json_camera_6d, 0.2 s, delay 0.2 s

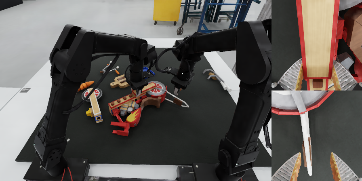R 206 -3 701, -1 65 76, 63 -59 51, 35. L -2 7 707, -3 70 72, 53 62 -58, 31. Camera 566, -1 -75 -66
{"right": {"position": [0.206, -0.003, 0.701], "rotation": [-0.780, -0.479, 0.404, 0.626, -0.585, 0.515], "gripper": 0.035}, "left": {"position": [-0.002, 0.007, 0.707], "rotation": [0.849, -0.358, 0.389, 0.528, 0.620, -0.580], "gripper": 0.031}}

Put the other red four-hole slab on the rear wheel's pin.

{"right": {"position": [0.210, 0.007, 0.688], "rotation": [-0.780, -0.445, 0.440, 0.626, -0.558, 0.545], "gripper": 0.035}, "left": {"position": [-0.003, 0.010, 0.707], "rotation": [0.849, -0.359, 0.388, 0.527, 0.622, -0.579], "gripper": 0.000}}
